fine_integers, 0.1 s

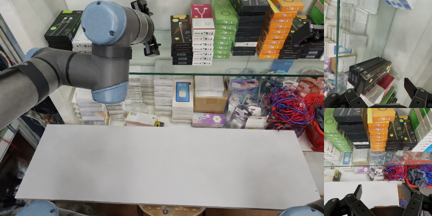R 377 -361 177, 49 0 -87, 0 -100 0, 88. L 508 46 154, 82 -23 -53, 58 25 78, 88. Camera -111 -7 518, 65 4 -76, 3 -100 -2
37740,-36141,17728,-30374,4,-7976,8758,50799,4588,15360,14337,16348,5191,8760

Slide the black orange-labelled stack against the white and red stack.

37740,-36141,17730,-30374,4,-7976,8760,48510,4877,17262,14336,16348,5187,8749
